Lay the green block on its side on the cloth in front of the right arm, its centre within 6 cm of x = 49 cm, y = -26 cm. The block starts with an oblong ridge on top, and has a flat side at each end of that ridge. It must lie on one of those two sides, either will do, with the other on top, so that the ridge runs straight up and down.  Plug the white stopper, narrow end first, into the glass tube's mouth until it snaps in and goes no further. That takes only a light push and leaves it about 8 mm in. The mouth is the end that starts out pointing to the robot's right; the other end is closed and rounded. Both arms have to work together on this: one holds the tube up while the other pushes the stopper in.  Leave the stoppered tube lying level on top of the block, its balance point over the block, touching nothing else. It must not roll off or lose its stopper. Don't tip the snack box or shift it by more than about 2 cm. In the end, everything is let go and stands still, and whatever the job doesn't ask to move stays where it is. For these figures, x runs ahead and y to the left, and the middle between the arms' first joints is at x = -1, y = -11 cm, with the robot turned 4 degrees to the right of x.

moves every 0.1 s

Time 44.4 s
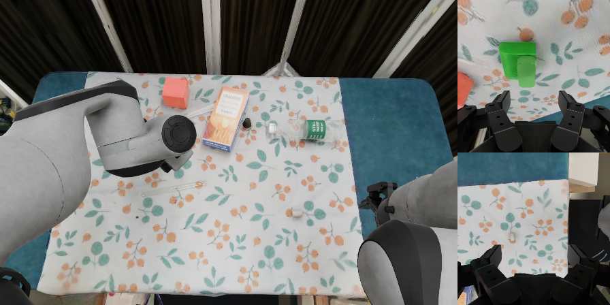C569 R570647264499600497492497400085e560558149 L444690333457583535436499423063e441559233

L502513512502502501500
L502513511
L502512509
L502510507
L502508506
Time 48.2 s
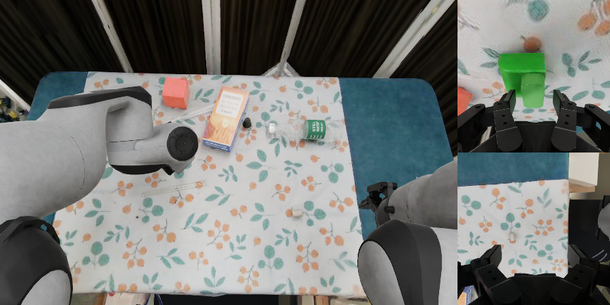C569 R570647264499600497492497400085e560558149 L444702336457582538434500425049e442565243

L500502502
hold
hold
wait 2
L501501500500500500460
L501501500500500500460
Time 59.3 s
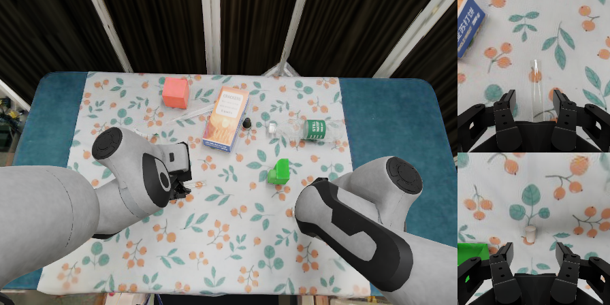C569 R558697282480598499503499400055e563552202 L473704305531595505516500401049e439558231

R499513506 L485492490499496507500
R499512506501498500494 L487492490499497506500
R499511506501498500494 L487493490499497506500
R499512505 L485493490499497507500
R499513505 L484493489499497507500
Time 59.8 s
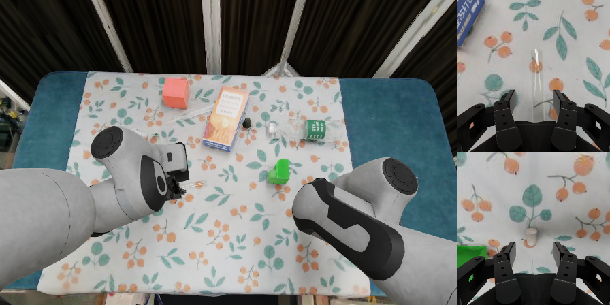C569 R558699283480598499503499400049e562553205 L470705304527596504517499401049e439558230

R500512505 L486492490500497506500
R500509505 L490492490500497505500
R499507505 L492492491500497504500
R499506505 L494492491500497504500
R499505505 L494492492500498503500
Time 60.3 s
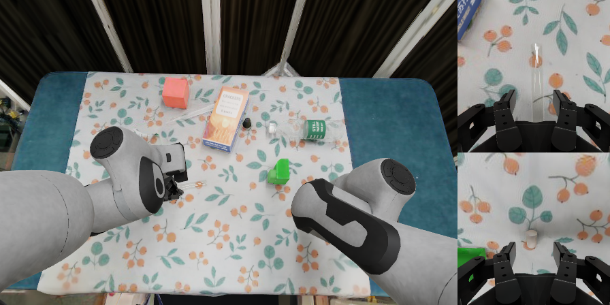C569 R558701283480598499504499400049e562553207 L468705304525597504518499402049e439558230

R499505504 L494492492500498503500
R499505504 L493492492500498503500
R499505504 L493492492500498503500
R499505504 L494492492500498503500
R499505504 L494492492500498503500
R499505504 L495493492500498503500
R500504503 L496494493500498503500
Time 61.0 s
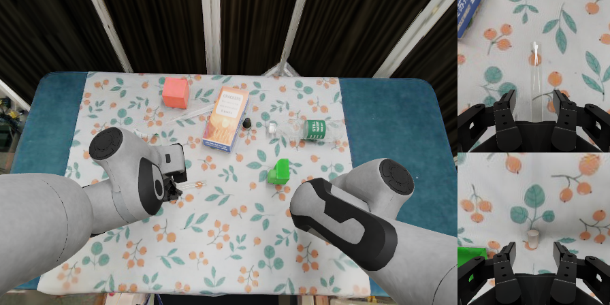C569 R557701284480598499504500400049e562554208 L468704303524597504518500402049e440557228

R500503502 L496495494
L496495495
L496495495
L496495495
L497495495
L497495495
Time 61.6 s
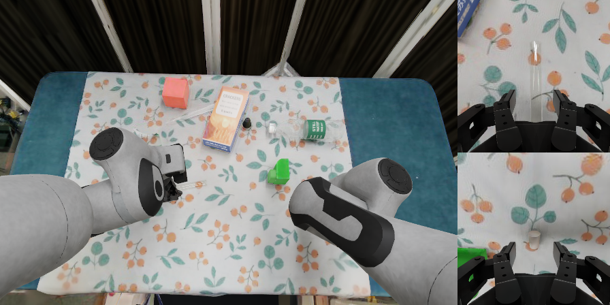C569 R557702284480598499504500400049e562554209 L467704303523597504519500402049e440557228

L497495495
L497495495
L496495495
L497496496
L498497497
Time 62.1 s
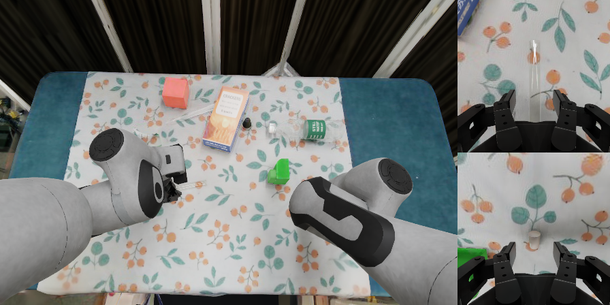C569 R557702284480598499504500400049e562554209 L467703302522597504519500402049e440556227

L498498498
L499499498
L499499498
L499499498
R500503500 L499502499
R500506500 L498504499
R500507500 L498505499
R500509500 L498508500
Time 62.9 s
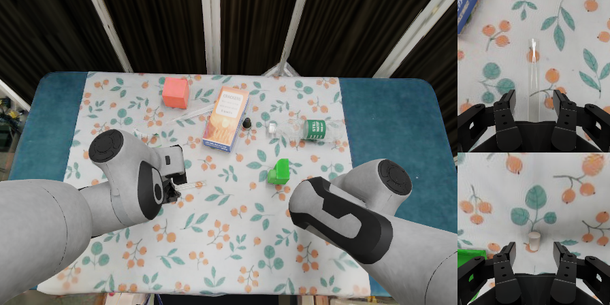C569 R558703284480598499504500400049e562554210 L467703302522597505520500402049e440556227

R499509500 L499510501
R499508501 L500511501
R498509501 L500513502
R498509501 L501514502
R498509501 L501514502
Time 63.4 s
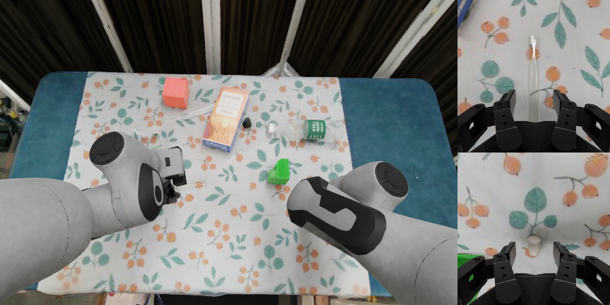C569 R558706284480598499504500400049e561556213 L466705302521598505520501402049e440557228

R497509501500500501495 L501515502499500499494
R497510502500500501495 L501515503500500499494
R497509502 L501514503
R498509502 L501514503
R498509501 L501515503
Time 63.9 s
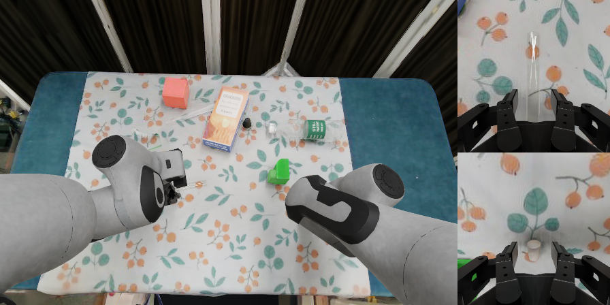C569 R558709284479598499504500400044e560557216 L466708301521598505521501402043e439558231

R498508501 L502514503
R498508501500499500494 L502513504499501499495
R498507501500499500494 L502512504499501499495
R498505502 L502510505
R498503502 L502509506
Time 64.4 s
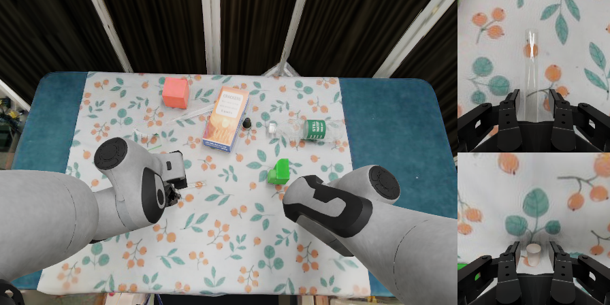C569 R558712284480598499505500400038e560558219 L466710301521598504521500402038e439559233

R498501502 L502508506
R498500501 L502507506
L502507506
L502506506
L502506506
L502507506
L502507506
L502507505
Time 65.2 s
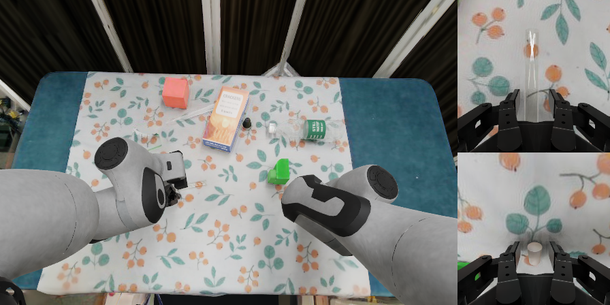C569 R557712284479598499505500400038e560558219 L466710301521598504521500402038e439559233

L502507505
L502506506
L502506506
L501506506
L501506505
L501507505
L502507505
L502507505
L502506505
L502506505
L502506505
L502506505
L502506505
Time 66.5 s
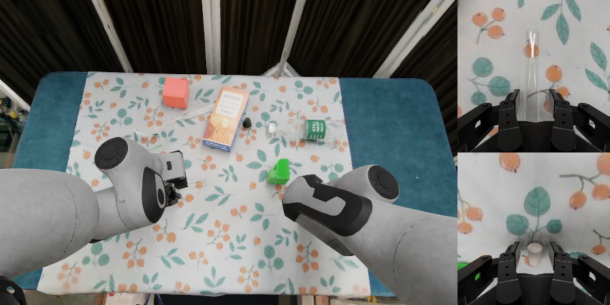C569 R557712284479598499505500400038e560558219 L466710301521598504521500402038e439559233

L501506505
L501505504
L500504503
L500502502
hold
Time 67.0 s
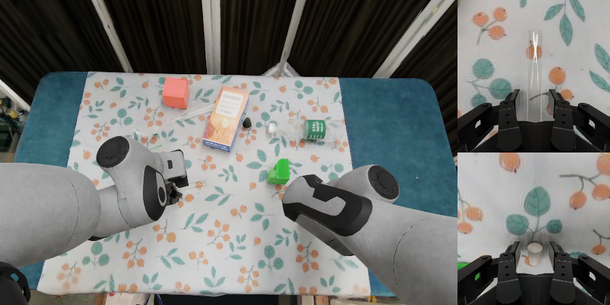C569 R557712284479598499505500400038e560558219 L466712302522598504521499402038e438560235

hold
hold
hold
hold
hold
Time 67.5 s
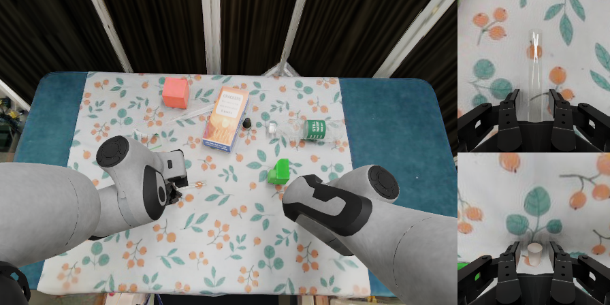C569 R557712284479598499505500400038e560558219 L466712302522597504520500402038e438561236

hold
hold
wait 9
R500500500500500500462 L500500500500500500461
R500500500500500500462 L500500500500500500461
R500500500500500500466 L500500500500500500465
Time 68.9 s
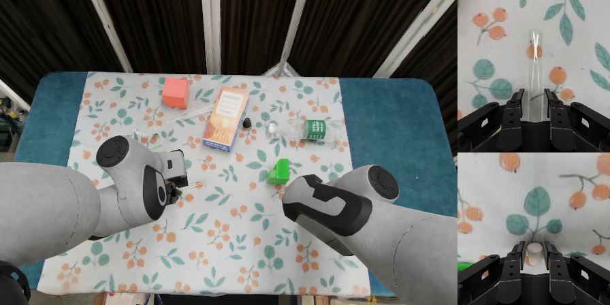C569 R557712284479598499505500400022e560558219 L466712302522597504520500402023e438560235

R500500500500500500475 L500500500500500500474
R500500500500500500482 L500500499500500500481
R500500500500500500482 L500500499500500500481
R500500500500500500482 L500500499500500500481
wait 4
R500490500 L500490499
R500480500 L501479499
R500460500 L509463491500498500490
R498443498499501502490 L517449482500496500490
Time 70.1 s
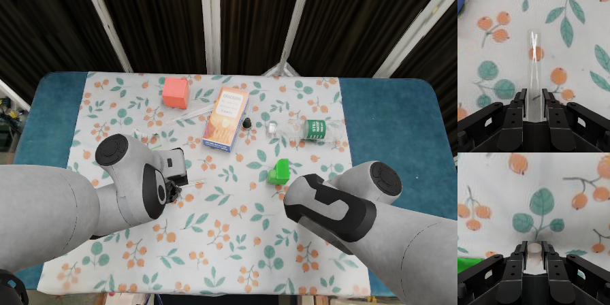C569 R558707286480598500506501400018e561557216 L467709303522597505520501402019e439559232

R487442498499502503490 L526449470500494500490
R477448498499502504490 L531455461499492501490
R472460497498502504490 L529465457499491501490
R464475498497502503490 L527472455498491501490
R459485501497501503490 L526475456498490501490
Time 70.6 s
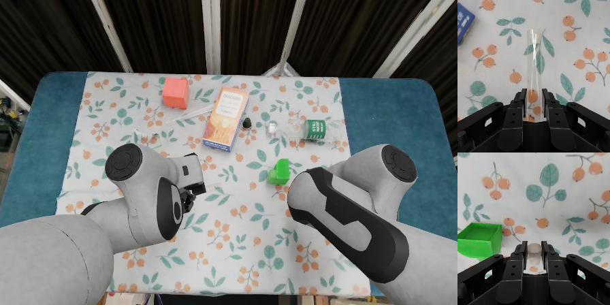C569 R549691289475597501506503400018e562552202 L479697293523597507527501404019e446553215

R459491504496501503490 L524477459498490501490
R458494505496502503490 L525478463498490501490
R460495507496502504490 L523479467499491501490
R464497507497503504490 L521481471499492501490
R470499506497503503490 L517484474499493501490
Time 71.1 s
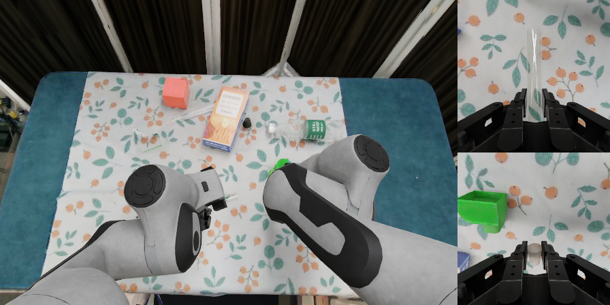C569 R535688291472596501508503400018e559552202 L490691284522597509534501406019e450551202

R476501503496503503490 L513488481498494502490
R482501501496503502490 L511491487498495502490
R486502499496503502490 L508493491498496501490
R488501498497503502490 L507495493498496501490
R488501497497503502490 L507495495498497501490
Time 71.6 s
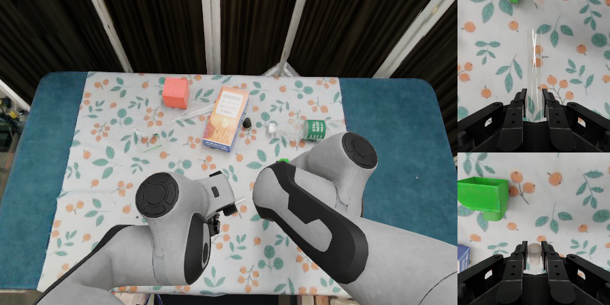C569 R530688292471596500507503400018e558553204 L495689281522597510537501407019e450551198

R489501497497502501490 L508495496498497501490
R490501497497502501490 L509495498498498502490
R491501497497503501490 L508496498498498502490
R493501498497503501490 L505497498498498501490
R494501498497503501490 L502499497498498501490
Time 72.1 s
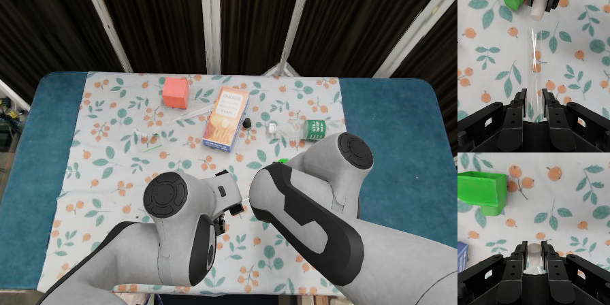C569 R528688292470596500508502400018e558553204 L498688281522597511537502407019e451551198

R495501498497503501490 L500500497497498501490
R495501499497503501490 L500500496497498501490
R495501499497503501490 L500500496497498501490
R496501499498502501490 L500500496497498501490
R496501499 L500500496497498501490
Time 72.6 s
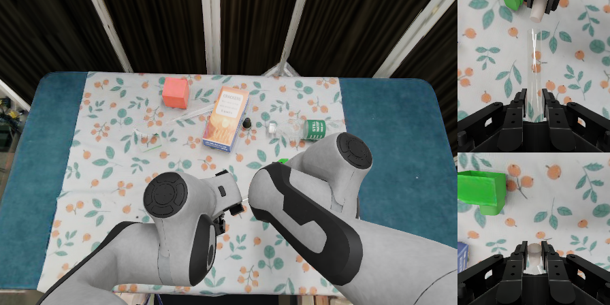C569 R528688292470595500507502400018e558553204 L498688281522597510537502407019e451551198

R497500499 L500500496497498501490
R497500499 L499500497498498501490
R497500499 L499499499
R497500499
R497500499 L499499500
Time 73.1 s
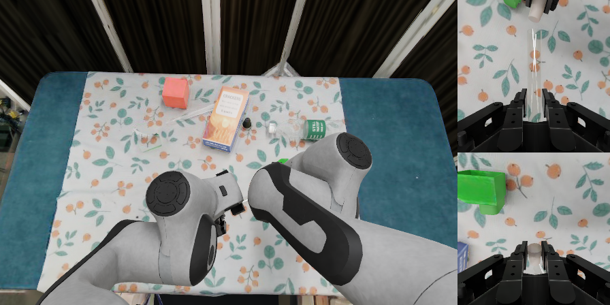C569 R527688291470595500506502400018e558553204 L498689281521597509539500408019e451551198

R498501499 L499499500
L499499500
L498499500
L498499500
hold
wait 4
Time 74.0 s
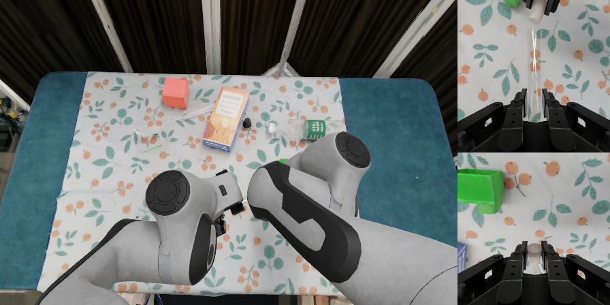C569 R527689291469595499505500400018e558553204 L498689281521597509539500408019e451551198

hold
hold
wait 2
R499501500
R498502500
R495501499
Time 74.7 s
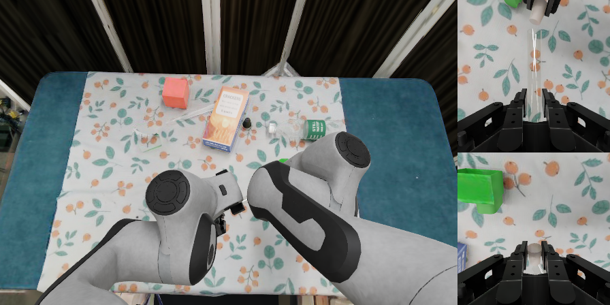C569 R527689291469595499505500400018e558553204 L498688281521597509539500408019e451551198

R492501498
R490501497
R489500496
R491500495
R492501494
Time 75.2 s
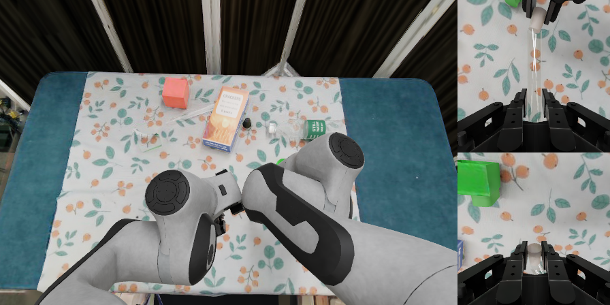C569 R524689290469595498506500400018e557553204 L497688281520597509539500408019e451551197

R492500494501496499490
R491500494501492499490
R491500495501486499490
R492500498501480499490 L502499500
R492500499500477499490 L502499501
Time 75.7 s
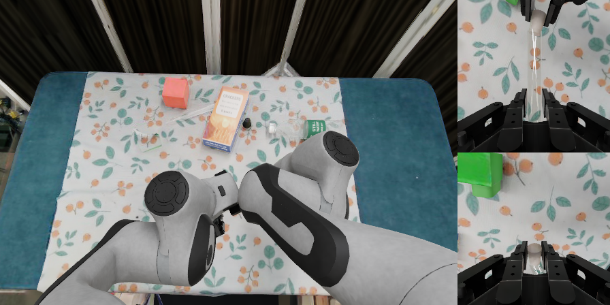C569 R522689290470595496516501401018e557553205 L497689280520598508539500408019e451551197

R490501500500475500490 L503499501
R490500500499477500490 L504499502
R490500500499480500490 L505499502
R491500499500484499490 L506498502
R492500499500488499490 L505499502
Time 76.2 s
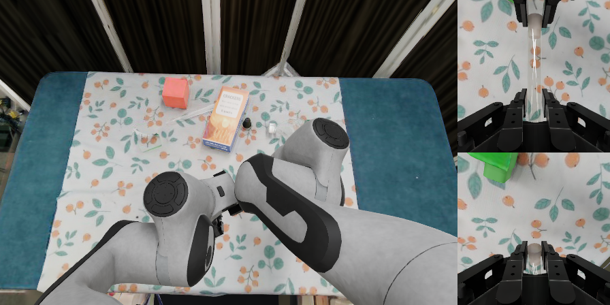C569 R520689291471595489536500407018e556554208 L496689280520598509539500408019e451551197

R493500499500491499490 L506499502
R493500498500493499490 L506499502
R494500498500495499490 L506499502
R494500497501495499490 L506499501
R494500497501495499490 L506499501
R494500497501495499490 L506499501
R494500497501496499490 L506499501
R494500497501496499490 L506499501
R494500497501496499490 L506499501
R494500497501496499490 L506499501
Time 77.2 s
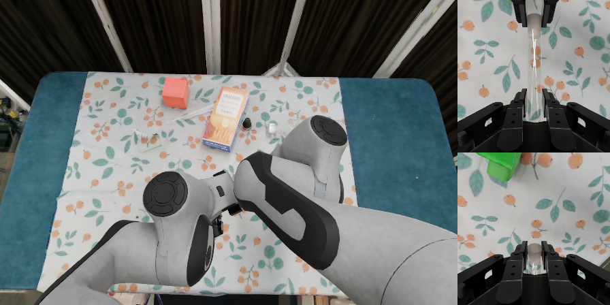C569 R520689291471595488539500408018e556554209 L496689280520598509540500408019e451551197

R497500498501496499528 L506499501
R500500500501496499528 L506499501
R502500501501496499537 L506499501
R505500502501496499534 L506499501
R511492504500496499525
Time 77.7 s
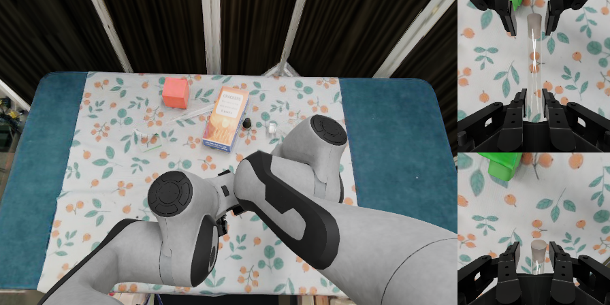C569 R520688291471595488539500408043e556554209 L499687281521597509538501408019e451551197

R516484506500496499517 L496504500
R527474505501497498510 L494504500
R536467502502499497500 L494504500
R538465498503500496500 L494504500
R541468488503503495506 L497504502
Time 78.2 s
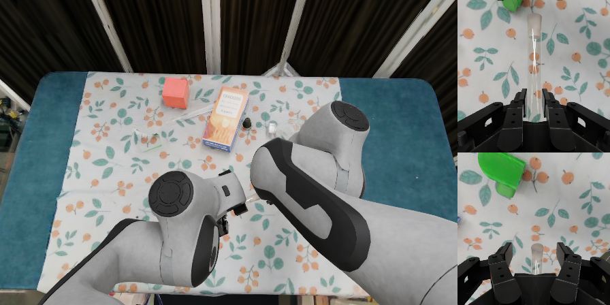C569 R528681294472595488539500408058e558553204 L499687280521597509538501408019e451551197

R542473478504505493506 L500504505
R541479471503506492500 L502503507
R542481465503507491505 L509502513
R543481463504508491505 L514502518
R543482464504508491500 L517502520
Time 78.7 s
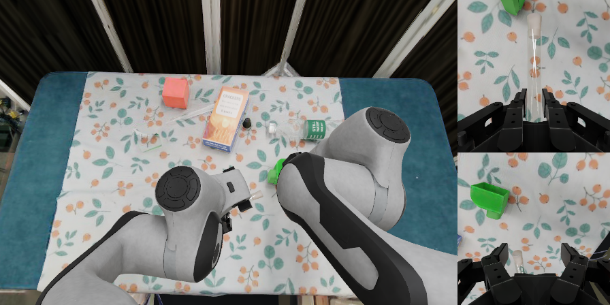C569 R542673288479597493530499405068e562551191 L502687283520598509539500408019e451552200

R543482464504508491506 L523503524
R544482464504509491506 L527503528
R541483465503508491500 L529504529
R542482465503508491506 L531504530
R542482465503508491506 L532505531
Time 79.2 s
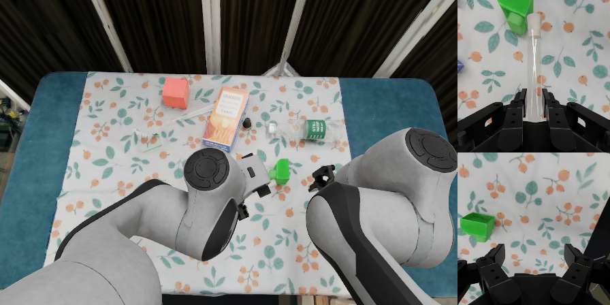C569 R556667278488599496520499402078e563551174 L511687290519598509539501408019e451553211

R540484466503508491500 L531505530
R537485467503508492500 L533504533
R535487469503507492500 L535505535
R527490474503506493500 L530505530
R522493477503504494505 L532507529
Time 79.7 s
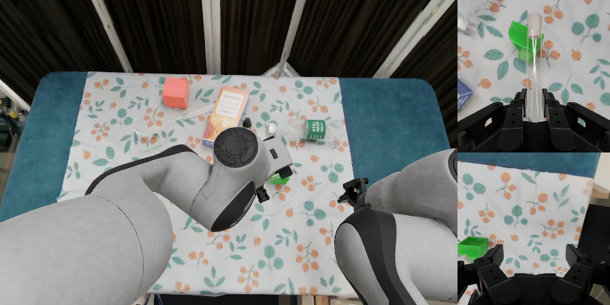C569 R569661270495600499509499400081e561554161 L524686300521597511539502408019e450557225

R518495480502503495505 L532508528
R514498483502502495500 L526508524
R510500487501501496500 L524510522
R506501490501500497500 L520512520
R504502491 L518512518
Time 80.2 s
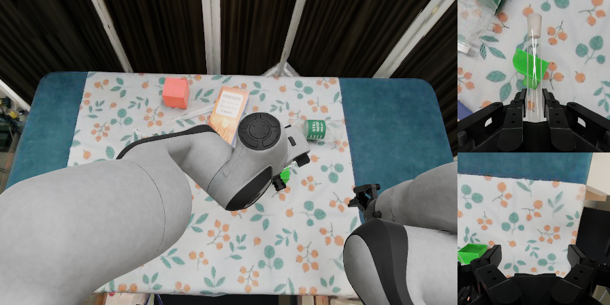C569 R572660268498600499507500400085e560555156 L534688307522597510539500408019e453562235

R503502492 L514511515
R503503492 L511510513
R503502492 L508509511
R503502492 L507509510
R503502492 L506508510
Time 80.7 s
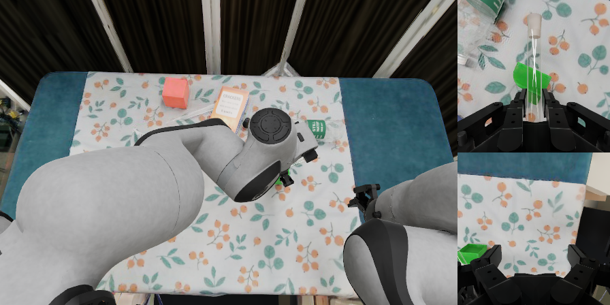C569 R572660268498600499507500400085e560555156 L539690310522597509539500408019e455565240

R503502492 L504507508
R503502492 L503507508
R502502493 L503508508
R501501495 L502507507
R500501498 L500506506
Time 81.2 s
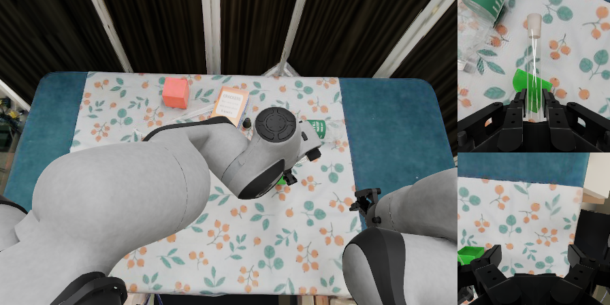C569 R573660266500600499507499400085e559556154 L542692311522597509539499408019e456567242

L499504506
L497503505
L497502505
L496502505
L496503504
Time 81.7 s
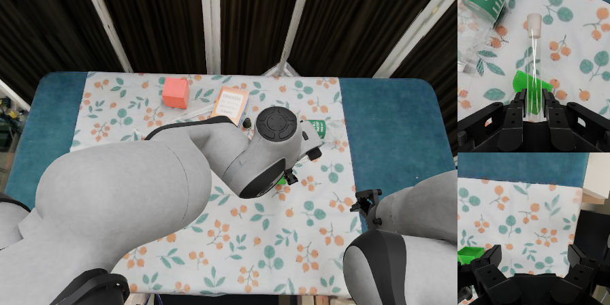C569 R573660265500600500507500400085e559556154 L542692312522597509540499408019e456567243

R498500502 L496503504
R498500502 L496503504
R498500502 L496503504
R499500502 L496503504
L498502503
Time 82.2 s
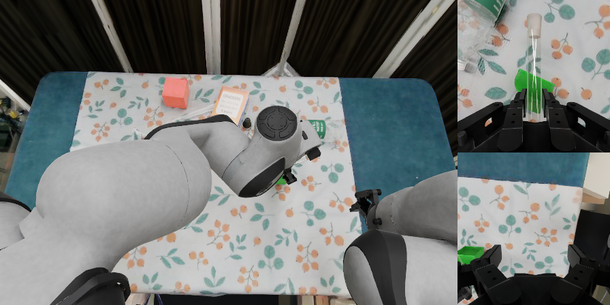C569 R573660265500600500507500400085e560556153 L541692312521597509539500408019e457568243

L499501502
hold
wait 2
L501503500
L502506500
L503508500
